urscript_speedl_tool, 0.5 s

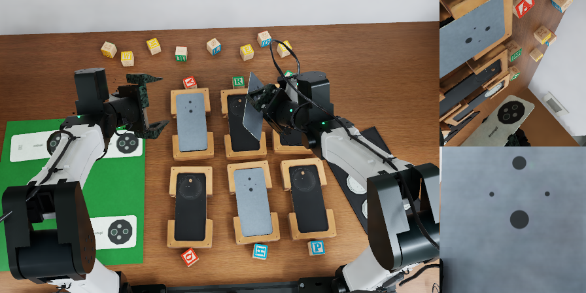R 96 793 417, -60 60 54, 58 78 -22, 73. L -134 768 414, 65 54 54, -11 -63 77, 99. Camera 916, 0 93 36, 100 0 0

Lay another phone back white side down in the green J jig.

speedl(in_tool([0.032, 0.156, -0.040, -0.90, 0.00, -0.84]), a=5) # right
rq_move(98) # right
speedl(in_tool([0.201, -0.083, -0.128, 0.98, 0.90, -0.30]), a=5) # left
rq_move(2) # left
